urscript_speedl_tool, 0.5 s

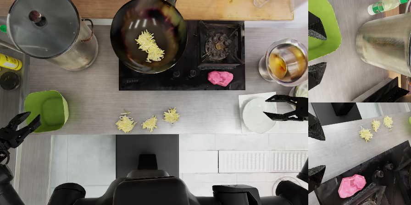R 542 772 -10, -59 80 6, 32 17 93, 52. L -529 820 -46, 25 73 64, 96 -11 -24, 47. Camera 1095, 4 100 1, 100 -4 0

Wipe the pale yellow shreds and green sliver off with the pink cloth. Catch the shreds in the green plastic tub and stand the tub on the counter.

speedl(in_tool([0.028, 0.061, 0.080, 0.37, 0.01, -0.01]), a=5) # right
rq_move(115) # right
speedl(in_tool([-0.123, -0.188, 0.028, 0.01, -0.44, -0.43]), a=5) # left
rq_move(131) # left
